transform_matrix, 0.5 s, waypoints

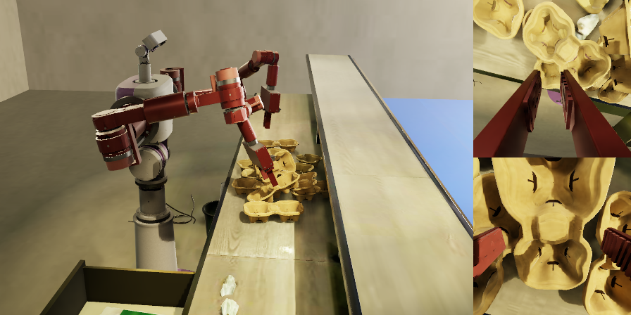R 458 21 107, 41 7 -91, 38 -92 10, 92. L 427 376 220, -9 -4 -100, 30 -95 1, 17. Camera 515 -1777 851, -10 93 -34, 99 10 0
right matrix: 0.831 0.378 0.408 0.458 0.386 -0.920 0.067 0.021 0.401 0.102 -0.911 0.107; gripper: 0.092
left matrix: 0.951 0.297 -0.089 0.427 0.294 -0.955 -0.041 0.376 -0.097 0.013 -0.995 0.220; gripper: 0.017

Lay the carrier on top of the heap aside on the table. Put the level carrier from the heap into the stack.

right matrix: 0.831 0.377 0.410 0.470 0.384 -0.921 0.068 0.025 0.403 0.101 -0.910 0.078
left matrix: 0.949 0.302 -0.088 0.427 0.299 -0.953 -0.043 0.378 -0.097 0.014 -0.995 0.219; gripper: 0.016
